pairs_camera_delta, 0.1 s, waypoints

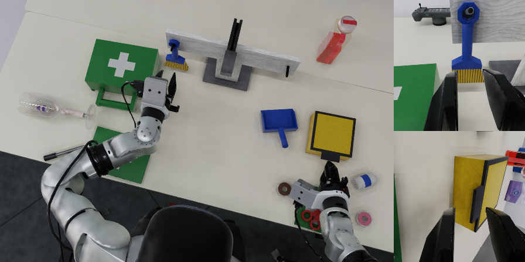R 307 91 893, 12 -63 76, 8 -76 -64, 26. L -68 -127 876, 25 -85 47, 97 24 -7, 23. Camera 940, 0 -26 -97

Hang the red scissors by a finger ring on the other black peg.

R: position x=-41 y=-6 z=+3 rotation rx=-8.3 ry=-8.2 rz=-12.4 grip=+5 | L: rotation rx=-0.1 ry=-0.2 rz=-0.6 grip=+1
